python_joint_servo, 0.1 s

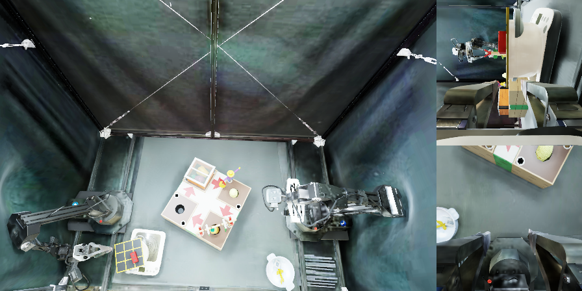R joints 0 -41 24 0 93 1, -2 -289 286, 1 22 -97, 100 0 1, 44. L joints -131 29 50 -135 -98 98, -168 416 91, 7 -100 -1, -1 1 -100, 29. Camera -220 -21 1244, 43 -1 -90, 3 -100 3
right.servo_j([-0.004, -0.718, 0.425, 0.000, 1.624, 0.010])
right.gripper.move(0.044)
left.servo_j([-2.290, 0.511, 0.872, -2.362, -1.703, 1.705])
left.gripper.move(0.029)

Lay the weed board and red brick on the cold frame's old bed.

left.servo_j([-2.286, 0.514, 0.878, -2.360, -1.705, 1.705])
left.gripper.move(0.028)
